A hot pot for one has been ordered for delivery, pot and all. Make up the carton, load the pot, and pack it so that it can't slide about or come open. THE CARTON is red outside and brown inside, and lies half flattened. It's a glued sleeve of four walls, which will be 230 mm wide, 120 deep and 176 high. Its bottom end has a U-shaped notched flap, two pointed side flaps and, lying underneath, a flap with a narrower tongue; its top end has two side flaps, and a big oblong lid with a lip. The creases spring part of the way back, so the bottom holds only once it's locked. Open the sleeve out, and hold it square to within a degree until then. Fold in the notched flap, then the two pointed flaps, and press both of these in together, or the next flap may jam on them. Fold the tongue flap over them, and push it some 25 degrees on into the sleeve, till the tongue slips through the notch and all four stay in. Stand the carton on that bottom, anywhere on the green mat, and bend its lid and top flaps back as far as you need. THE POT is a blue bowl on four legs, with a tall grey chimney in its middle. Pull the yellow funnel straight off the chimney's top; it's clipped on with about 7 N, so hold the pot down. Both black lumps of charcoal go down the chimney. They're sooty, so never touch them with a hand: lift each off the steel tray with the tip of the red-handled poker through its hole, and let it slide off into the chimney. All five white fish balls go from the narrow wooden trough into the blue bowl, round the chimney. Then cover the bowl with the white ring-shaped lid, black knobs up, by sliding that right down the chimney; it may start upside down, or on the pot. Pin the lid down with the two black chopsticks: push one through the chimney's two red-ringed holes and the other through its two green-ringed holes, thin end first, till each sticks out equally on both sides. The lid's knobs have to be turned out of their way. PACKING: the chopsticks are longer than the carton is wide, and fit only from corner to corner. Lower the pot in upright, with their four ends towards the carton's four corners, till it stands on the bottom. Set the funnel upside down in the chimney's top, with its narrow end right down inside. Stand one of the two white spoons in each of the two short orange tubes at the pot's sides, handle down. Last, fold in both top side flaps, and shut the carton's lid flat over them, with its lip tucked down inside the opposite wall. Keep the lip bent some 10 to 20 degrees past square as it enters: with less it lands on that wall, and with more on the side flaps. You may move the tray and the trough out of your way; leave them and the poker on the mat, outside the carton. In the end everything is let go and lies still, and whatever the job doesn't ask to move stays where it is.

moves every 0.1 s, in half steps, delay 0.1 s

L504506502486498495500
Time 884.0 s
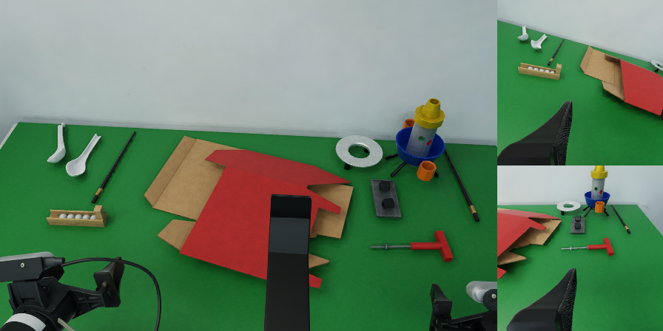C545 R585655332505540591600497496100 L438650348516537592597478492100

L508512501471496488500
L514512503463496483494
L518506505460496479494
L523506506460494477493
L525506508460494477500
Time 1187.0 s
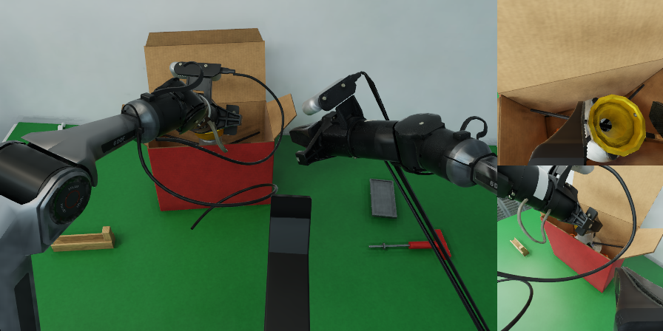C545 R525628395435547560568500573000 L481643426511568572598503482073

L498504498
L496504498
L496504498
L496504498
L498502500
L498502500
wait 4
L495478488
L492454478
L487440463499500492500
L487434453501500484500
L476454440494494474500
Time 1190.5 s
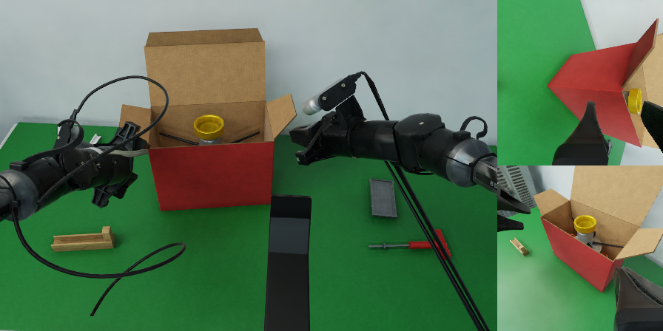C545 R525628395435547560568500573000 L449643396519563576541425552054

L441544516492456475495
L439548518490454473495
L439552520490454475495
L437554521490452475500
L437558523490452477500
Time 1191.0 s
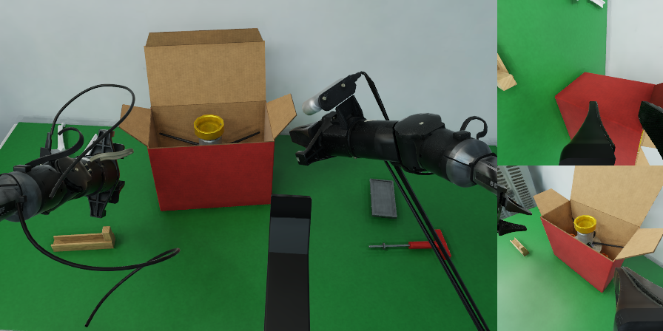C545 R525628395435547560568500573000 L440651398509565575514425564048

L436558525490452479500
L434558527491450481500
L434554533493450480500
L433546541497450482493
L431544547497450484493
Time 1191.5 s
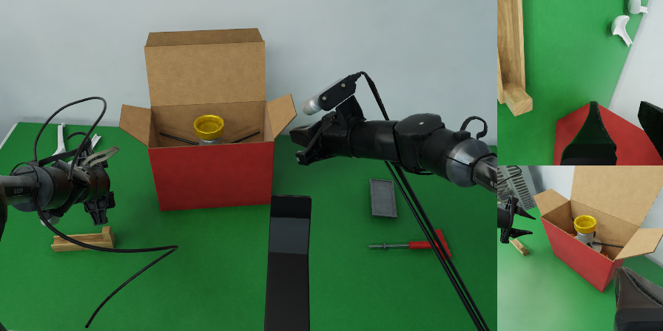C545 R525628395435547560568500573000 L429665403494572569479431569044

L432540553501448486494
L432538557503448486500
L434532559505450488500
L442526556507456489500
L449520548507462491500
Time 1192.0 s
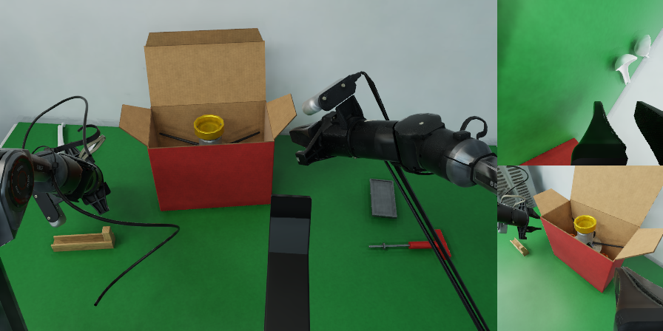C545 R525628395435547560568500573000 L420673413480573566455434559038

L457514541508470493495
L464508535506474494495
L468504528506478496500
L474502522504482498500
L475504518504486498500
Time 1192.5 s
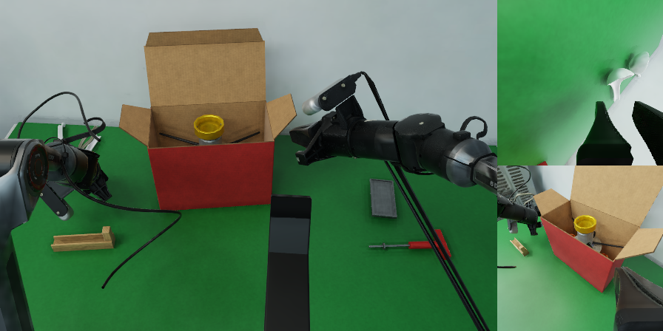C545 R525628395435547560568500573000 L414676422472571565441434547034

L477502516504488500500
L477502516504488500500
L477502516504486498500
L479502514502488498500
L480500507502490500500
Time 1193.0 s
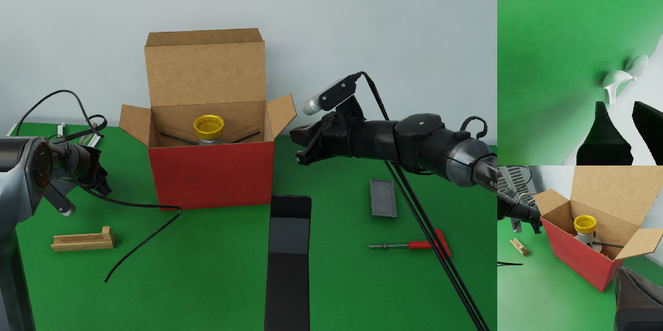C545 R525628395435547560568500573000 L413677425470570565437434542034

L484500503500494502500
L486500501
L486498501
L488498501
L488498501
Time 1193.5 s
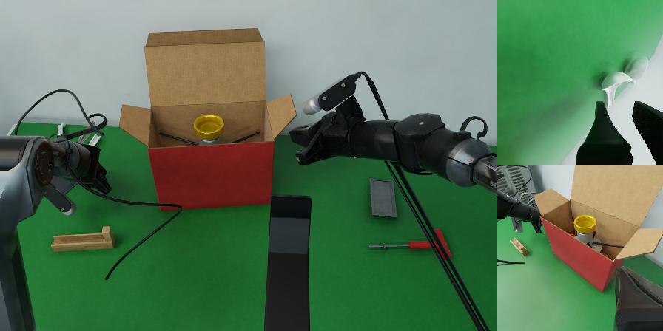C545 R525628395435547560568500573000 L412677426469570564437434541034

L488498501
L486498501
L488498501
L488498501
L488500501
L488498501
L486498499
L488498501
L488498501
L488498501
L488498499
L488498499
L488500501
L490500501
L490500501
L492498499
L492498499
L492500499
L492500501
L481512511500496500500
L471522520500494500500
L471522518500494498500
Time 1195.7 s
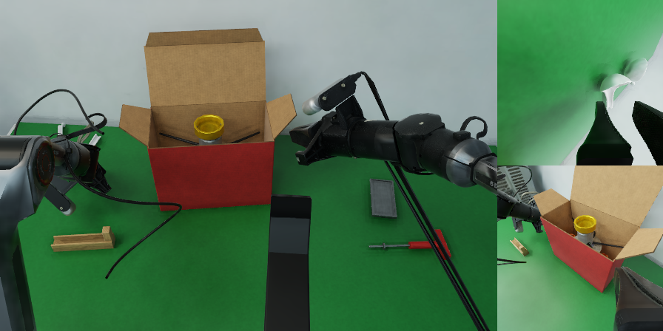C545 R525628395435547560568500573000 L411678427468570564437434541034

L477520518
L485516517
L489518519
L491518519
L493514515
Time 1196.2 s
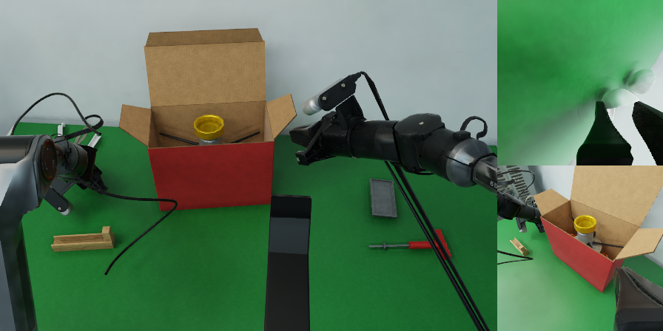C545 R525628395435547560568500573000 L407683430467570563435435539034

L495506508
L496502504
L500502502
L504506500
L506508498500500500489
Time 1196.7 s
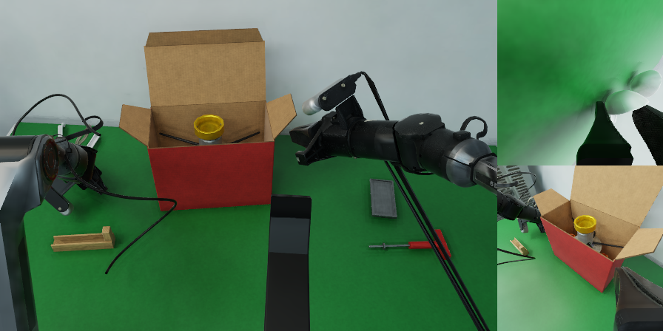C545 R525628395435547560568500573000 L406683431467570563435435539034

L508510495500500500489
L508512493500500500471
L509514491498500502476
L505512492498500502490
L502510494
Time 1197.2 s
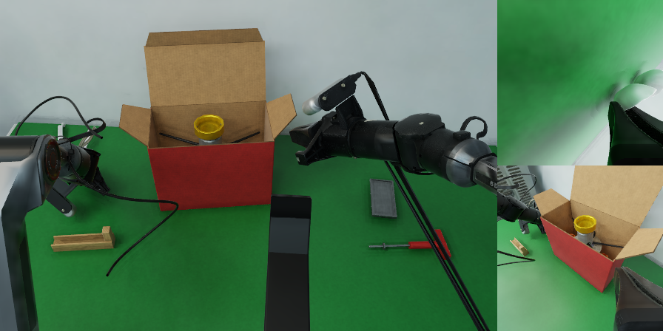C545 R525628395435547560568500573000 L408685431467570563434435538004

L500506494
L500506494
L500506494
L500506494
L500506494
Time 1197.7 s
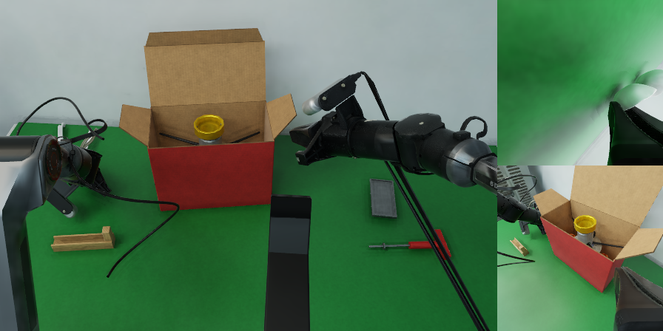C545 R525628395435547560568500573000 L408685431467570563435435538004

L500506494
L500506494
L500506494
L500504496
L500504496
L500504496
L500504496
L500504496
L500504496
L500504496
L500504498
L500504498
L500504498
L500504498
L500504498
L500504498
L500504498
L500504498
hold
L500504498
R505506508494500496500 L505480490
R509510515487500493500 L509456479502502500496
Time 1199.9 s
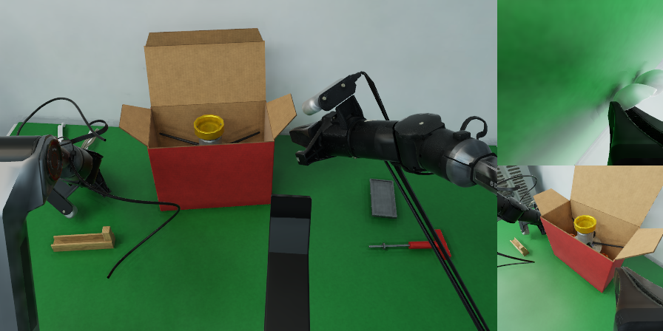C545 R525628395436547560568500573000 L408685430466570563436434539004

R514514521481502489500 L514434477504504500496
R515518519479502487500 L519416485510506499496
R519520517481504487500 L522400502514516505496
R519520517483504487500 L525394512517522507496
R519516515485506487500 L525392518517526509496
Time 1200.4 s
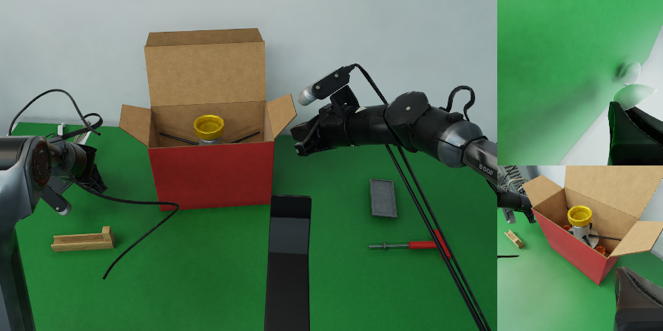C545 R526630399440559555569503573000 L410673426469568566438433540004

R519514517487508485500 L528390520517528513496
R519514517487508485500 L526390520517528515496
R517516515487508485500 L524392520517528517496
R513512507491506491500 L524390520517530519496
R506508502494504494500 L526386520519530519496
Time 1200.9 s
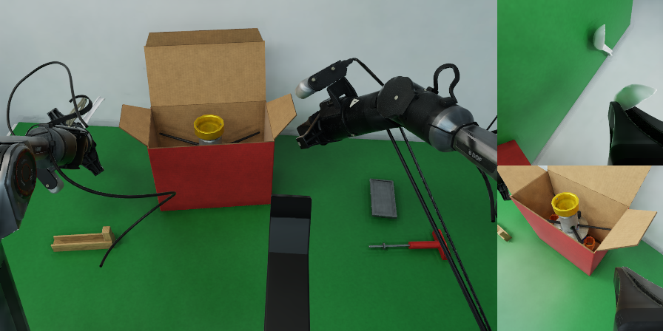C545 R530631403450568553573501568000 L415657428477561576451425545004

R500504498 L524386522521528519496
L524382522522528520496
L526378520522528522496
L523386516522526520496
L525384514522526522496
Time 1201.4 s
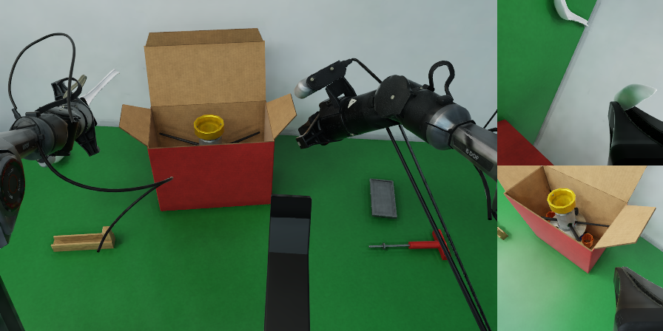C545 R530632403450569553573501568000 L420641432486551585469416545004

L527382514522526524496
L525392512520524523496
L527388510520524525496
L531386508520526529496
L526398504518522525496
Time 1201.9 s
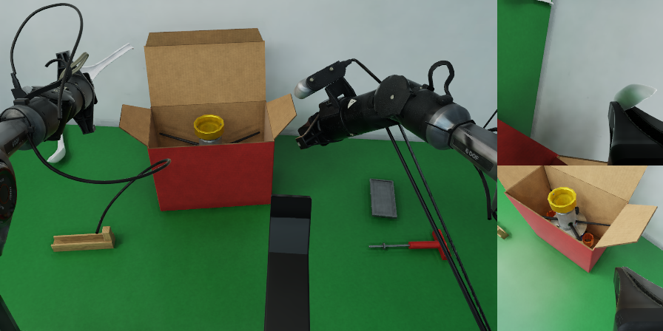C545 R530632402450569552573501568000 L424627434493542590486410541004

L530394504520524527496
L534390502520526531496
L528406500518520527496
L532404498518522529496
L538400499518524533496
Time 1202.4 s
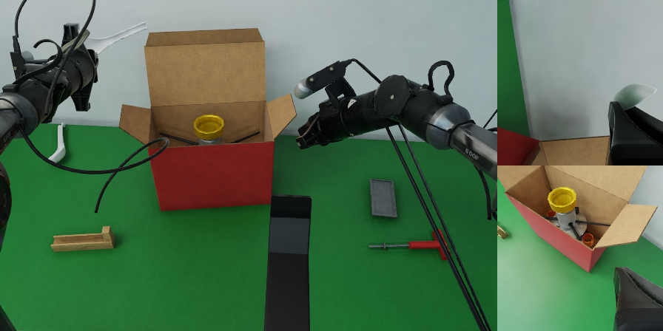C545 R530632402450569552573501568000 L429613435501534594508406534004

L550392496521530539496
L554390494521532543496
L556398492521530543496
L558404492521530543496
L557412490519528545496
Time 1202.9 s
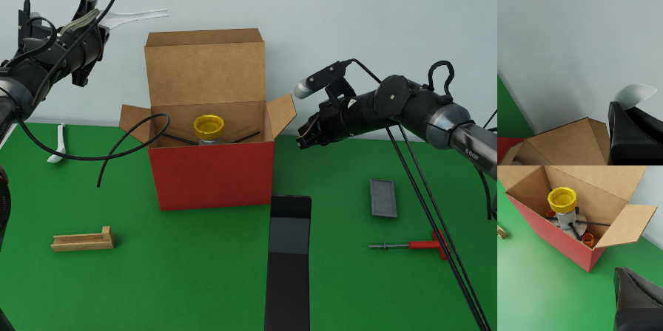C545 R530632402450569552573501568000 L437601436512528595535409523004

L557416488519528545496
L557426488517528545496
L557434488515528545496
L557444490515528545496
L558454492513526545496
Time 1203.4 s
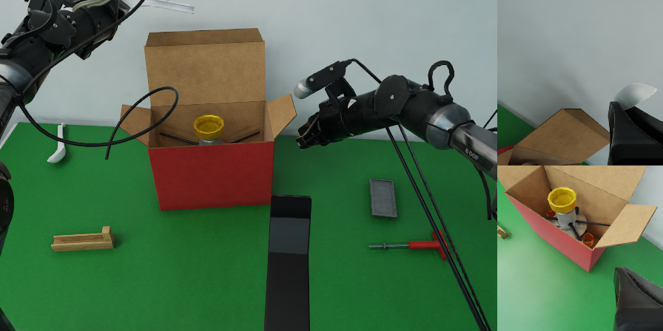C545 R530632402450569552573501568000 L449589436525526593565424504004

L558464492513526545496
L558468492513526545496
L556472492513526545496
L558476492511524545496
L557482490511524545496
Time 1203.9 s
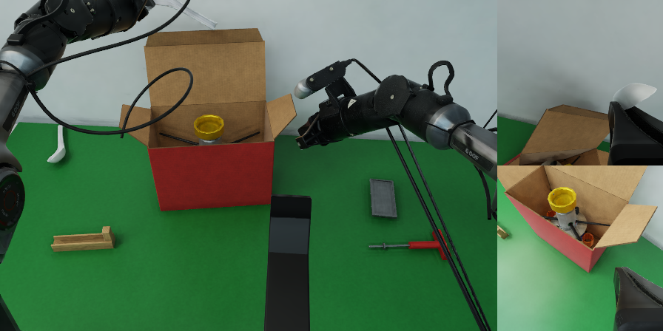C545 R530632402450569552573501568000 L461587435534530589583446486004

L557486488511524545496
L555490490511524545496
L555494490509524543496
L553498488509524543496
L553502488509524543496
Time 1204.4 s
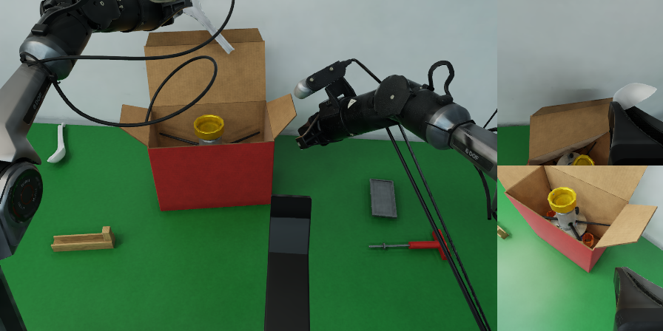C545 R530632402450569552573501568000 L472590434539540583591474469004

L553504488509524543496
L553508488509524543496
L553512488509524543496
L553512488509524541496
L553516488511524541496
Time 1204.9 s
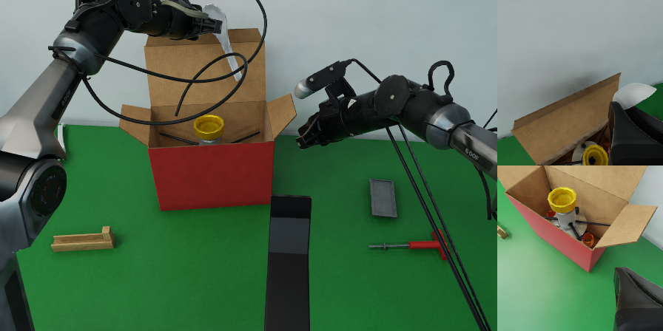C545 R530632402450569552573501568000 L484596432541551576588502452004

L553516488511524541496
L555518490513524539496
L555520490515524539496
L549524490514522533496
L546530493512520531496
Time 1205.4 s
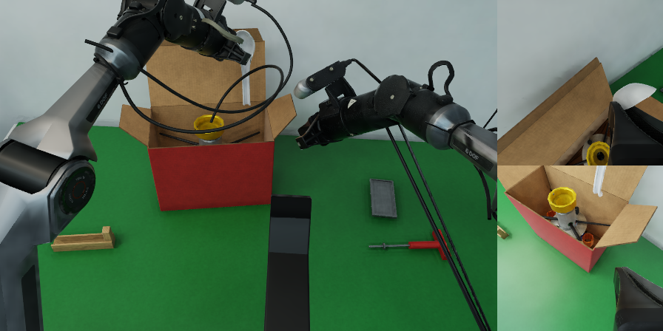C545 R530632402450569552573501568000 L496606430539559571573527437004

L526542496508512522496
L510556497501506516496
L500542500501502508496
L498530502
L500522502506500500496
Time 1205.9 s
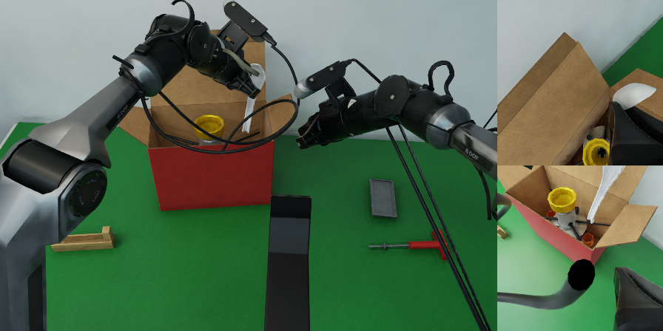C545 R530632402450569552573501568000 L499620428536566566565533432004

L500516502506500500496
L500496502508500497496
L500486502510500497496
L500484502510500497496
L500482502510500497496
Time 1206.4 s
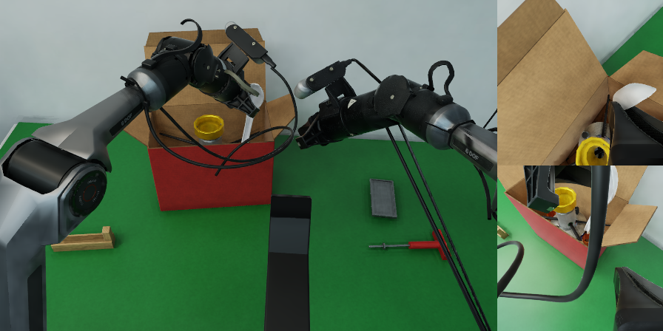C545 R530632402450569552573501568000 L499628428535568565565533431004

L500480502510500497496
L500478502510500495496
L502478502510500495496
L502478502510500495496
L500474504510500497496
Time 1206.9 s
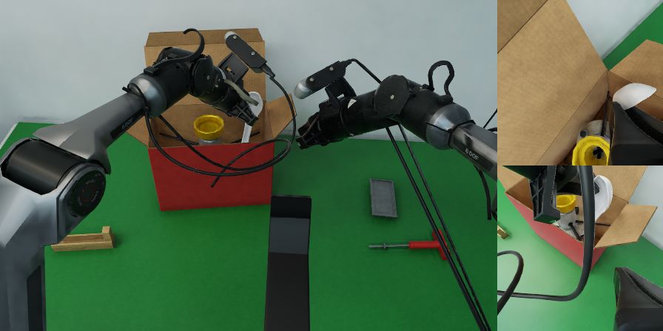C545 R530632402450569552573501568000 L498633428534568564564533431004

L500468504512500497496
L502464504512500495496
L502462504510500495496
L504460504510500495497
L502460504510500495496
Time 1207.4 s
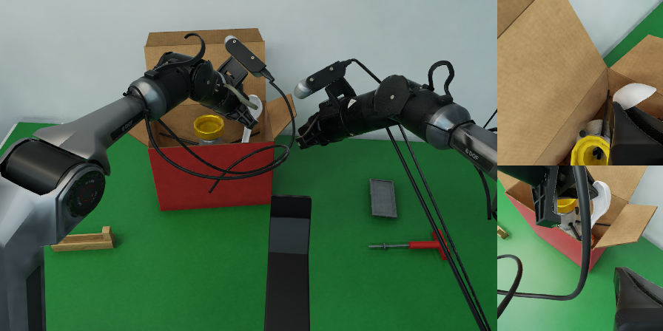C545 R530632402450570552573501568000 L498634428534568565564533431004

L502460504510500495496
L502460504510500495496
L502460504510500495496
L502460504510500495496
L502466504508500497496
L502470504508500497496
L502470504508500497496
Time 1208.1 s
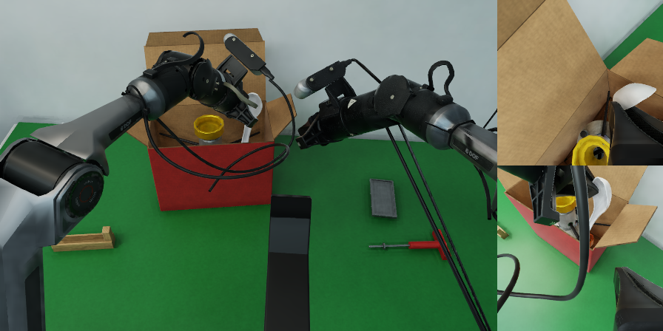C545 R530632402450570552573501568000 L498633428534567565564534431004

L504472504508500497496
L504470504508500497497
L504472504508500497496
L504472504506500496496
L504470504506500496496
L504470504506500496496
L502472504506500496496
L502472502506500496496
L502474502506500496496
L502474504506500496496
L502474504506500496496
L502474504506498496497
L502474504506498496496
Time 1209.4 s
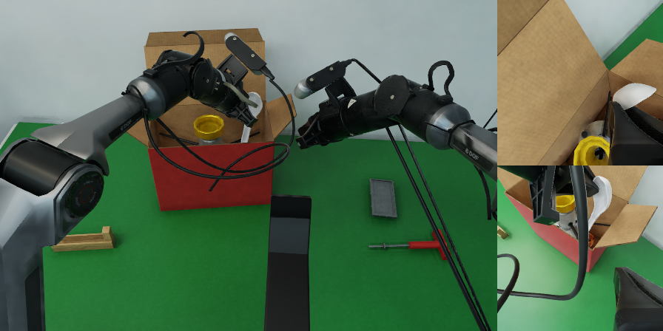C545 R530632402450570552573501568000 L498632428534567566564535431004

L502474502506498496496
L502474502506498496496
L502474502506498496497
L504474502506500496497
L504474502506500496497
L504474502506500496497
L502476502506500496497
L502474504506500496496
L502474504506500496496
L502476502506500496496
L502476502506498496496
L502476502504498496496
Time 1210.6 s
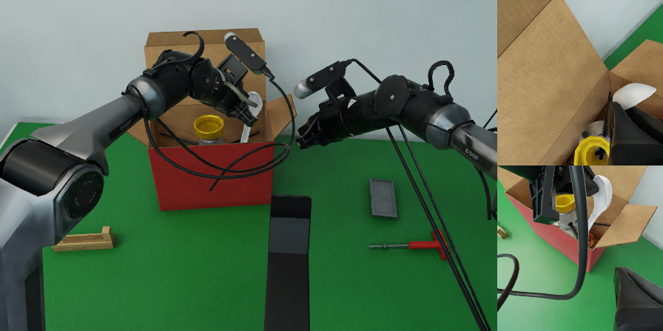C545 R530632402450570552573501568000 L498632428534567566564535431004

L502476502504498496497
L502476502504500496497
L502476502504498496496
L502476502504500496497
L502476502504500496496
L502476502504500496497
L502476502504498496496
L502476502504498496497
L502476502504498496497
L502476502504498496496
R496500496 L502476502503496492497
R489500493 L502474500501492488497
R487500493 L502474500501490486497
R487500491 L500478500499490486496
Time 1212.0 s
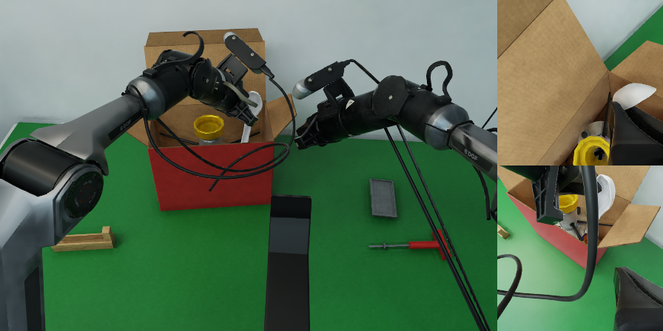C545 R528632401450570551573502569000 L498632428534567566566533433004

R487498491 L500482500499490486497
R489498493 L500484500499490486497
R494498494 L500484500501492488497
L500480502501494492497
R502496498 L502476502504496494497
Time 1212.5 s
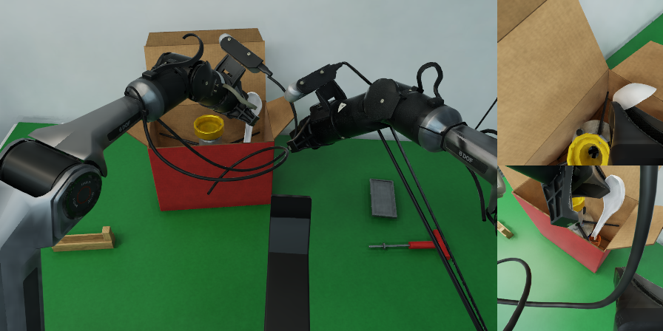C545 R526632400450570551573502569000 L498633427534567566571528435004

R504496500 L502476502504498494497
R504496500 L502476502504498496497
R504496498 L502476502504498496497
R504496500 L502476502504498496497
R504496500 L502476502504498496497
R504496500 L502476502504498496497
R504496500 L502476502504498496497
R504496500 L502476502504500496497
R504496498 L502478502
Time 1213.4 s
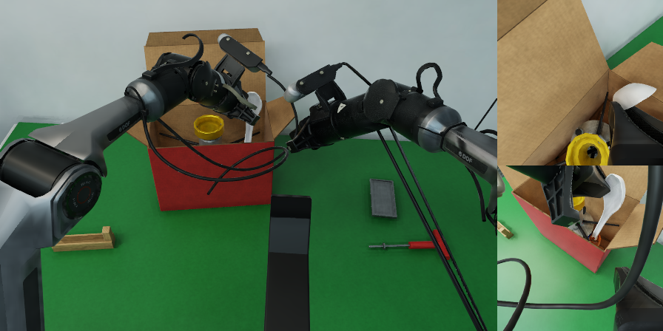C545 R526633400450570551573502568000 L498632427534566567572527436004

R502496500 L502482502
R502496500 L500488500
R502496500 L500490500
R502496500 L500490500
R502496500 L500490500
L500490500
L500490500
L500490500
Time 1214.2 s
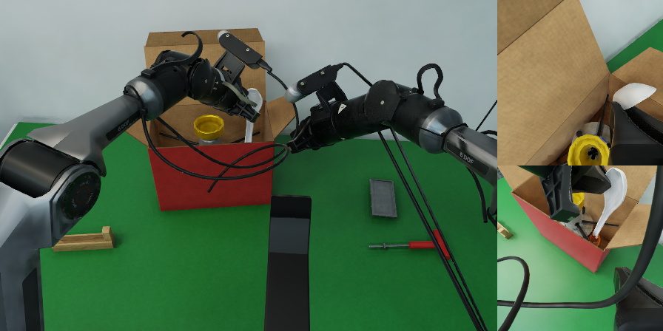C545 R526632400450570552573501568000 L498631428535566567572528436004

L500492500
L500494500
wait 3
L498508502502500502497
L500516502
L500522504504502504497
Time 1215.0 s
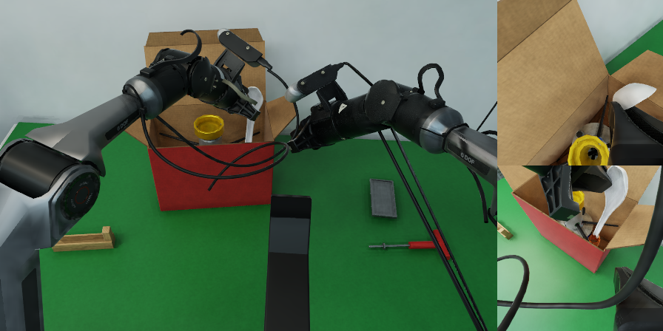C545 R526632400450570552573501568000 L498630428535565567572528436004

L500524504504504506497
L500528504502504504497
L500528504
L500530504
L498534502
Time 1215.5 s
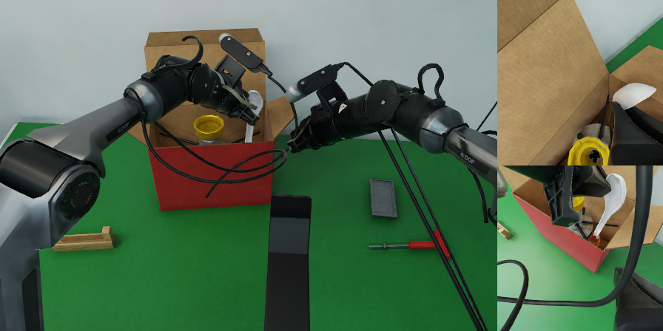C545 R526632400450570552573501568000 L498632428536564568570530435004

L498536502498500502497
L498538502
L500530504
L498526504
L498524504
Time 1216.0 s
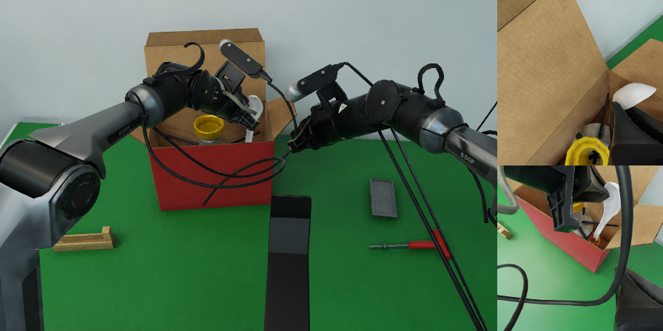C545 R526632400450570552573501568000 L498635428536564568570530435004

L498522504
L498522502
L500524502
L500522502
L498522502
L498522504
L498522504
L498522504
L498522502
L498522502
L498518502
L498516502
L500514502
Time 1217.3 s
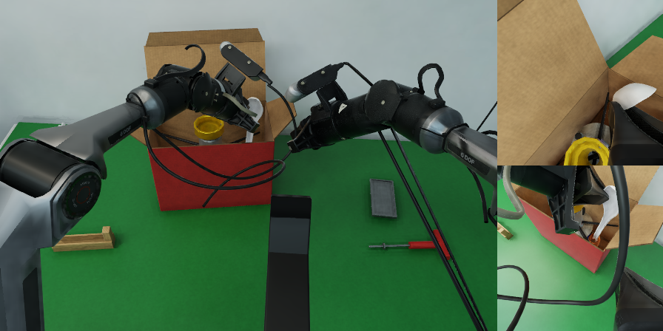C545 R526632400450570552573501568000 L498636428536564568569530435004

L500514502
L498514502
L498514502
L498514502
L500514502
L500514502
L498514502
L498512502
L500512502
L500512502
L500530504494500504497
L501542508490500507497
L501542508490500507497
L498540506490500507497
L498532506492500507497
L498530506492500507497
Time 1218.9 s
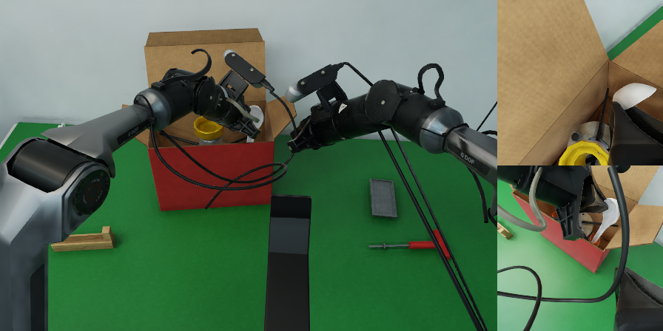C545 R526632400450570552573501568000 L499642429534569564569529433004

L498522504494500506497
L498522502494500506497
L496522502494500506497
L496526504494500506497
L496528504492500507497
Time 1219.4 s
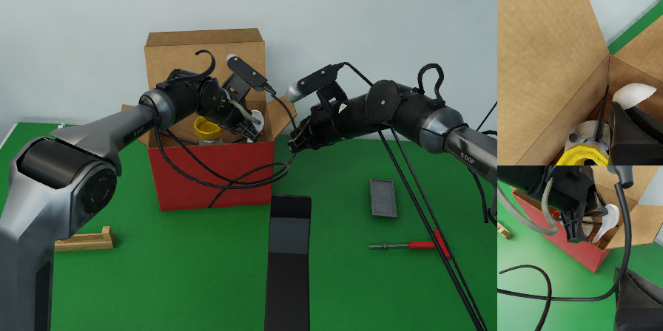C545 R526632400450570552573501568000 L499645429533571562568528432004

L496522502494500504497
L496516502
L496510502
L496510502498500504518
L496508500498500504518
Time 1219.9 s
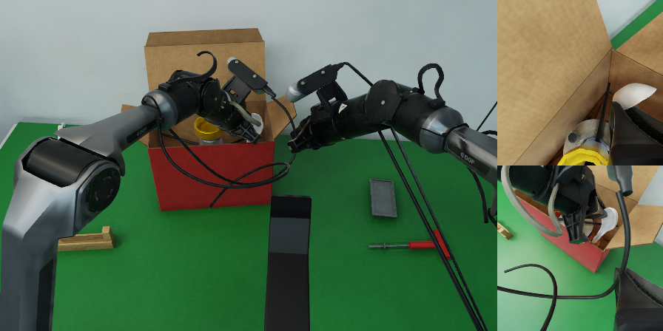C545 R526632400450570552573501568000 L499647429532573561568527432008

L496510500498500504513
L496510500
L498510500
L496510500
L496508500
